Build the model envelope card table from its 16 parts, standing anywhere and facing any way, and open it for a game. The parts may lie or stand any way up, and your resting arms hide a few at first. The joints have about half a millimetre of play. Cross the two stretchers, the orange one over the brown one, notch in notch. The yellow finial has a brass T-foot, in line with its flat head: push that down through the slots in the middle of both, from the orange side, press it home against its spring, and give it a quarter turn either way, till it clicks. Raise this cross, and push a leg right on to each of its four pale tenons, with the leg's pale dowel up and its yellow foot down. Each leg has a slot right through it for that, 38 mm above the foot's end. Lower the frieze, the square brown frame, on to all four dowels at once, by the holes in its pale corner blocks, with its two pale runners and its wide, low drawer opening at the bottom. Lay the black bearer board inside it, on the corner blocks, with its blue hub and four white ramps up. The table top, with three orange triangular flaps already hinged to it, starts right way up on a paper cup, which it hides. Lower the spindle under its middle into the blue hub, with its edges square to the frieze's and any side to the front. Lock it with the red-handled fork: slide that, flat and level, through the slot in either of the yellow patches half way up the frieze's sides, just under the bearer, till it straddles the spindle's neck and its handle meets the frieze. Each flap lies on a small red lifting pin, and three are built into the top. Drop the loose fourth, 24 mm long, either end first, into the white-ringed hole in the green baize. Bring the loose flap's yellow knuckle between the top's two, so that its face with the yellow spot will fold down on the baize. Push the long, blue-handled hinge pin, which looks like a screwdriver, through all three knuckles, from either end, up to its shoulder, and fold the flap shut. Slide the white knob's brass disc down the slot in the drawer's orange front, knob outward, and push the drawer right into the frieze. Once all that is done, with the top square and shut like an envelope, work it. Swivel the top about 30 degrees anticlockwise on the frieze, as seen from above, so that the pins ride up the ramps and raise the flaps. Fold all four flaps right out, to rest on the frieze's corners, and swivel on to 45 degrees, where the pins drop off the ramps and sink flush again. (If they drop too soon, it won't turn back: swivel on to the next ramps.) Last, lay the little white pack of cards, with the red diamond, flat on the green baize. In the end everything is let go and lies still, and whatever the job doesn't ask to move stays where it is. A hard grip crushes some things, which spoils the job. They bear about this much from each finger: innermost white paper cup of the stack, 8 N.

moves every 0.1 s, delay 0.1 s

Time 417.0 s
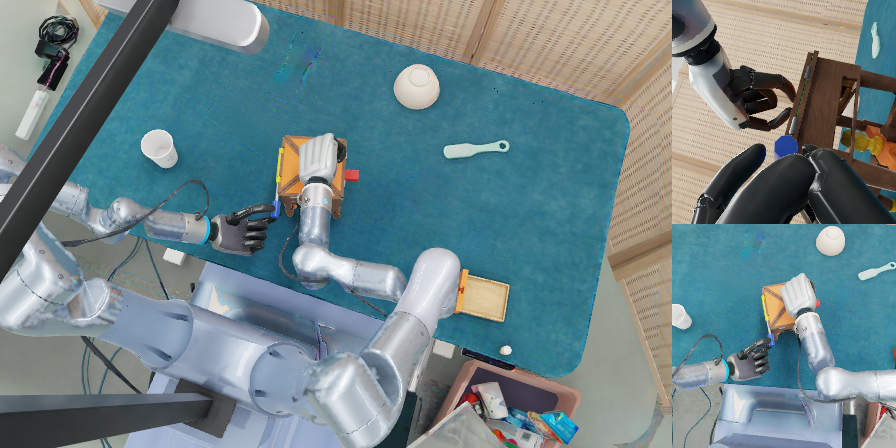C573 R497764363502598519473482595014e542711287 L469768338579482559524597496026e363695330

R512473496500501500500 L476501483502503501500
R525474494502502499500 L477496484506506501500
R527482493501503499500 L483495488506505501500
R527487491500503498500 L488494492506506502500
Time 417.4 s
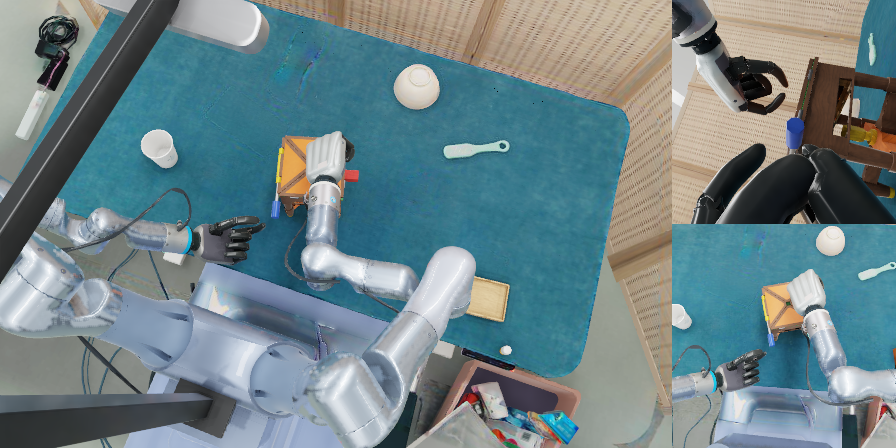C573 R503756360503598518475483595014e547707285 L460767332583480553523597501026e356693324

R531489489501503498500 L491492494508508502500
R537490488501503498500 L491491496509509502500
R524494492e515487490 L495494498506505501500
R523497495500502498500e513487491 L497493500506505501500
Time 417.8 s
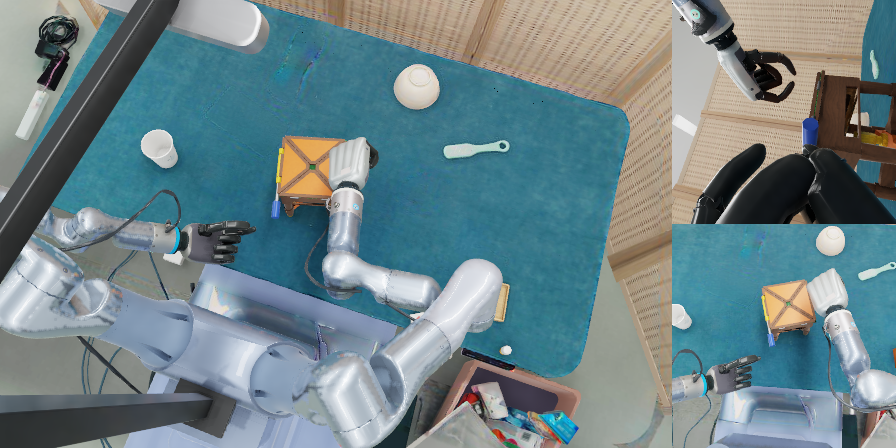C573 R515754355505598518478484596014e554702280 L457764329588477541521597508026e353688322

R530499494500502497500 L497491499508508501500
R538500493500503497500 L496490499509509502500
R525499496500502497500 L498494500506506501500
R524499495500502497500 L500494500506506501500
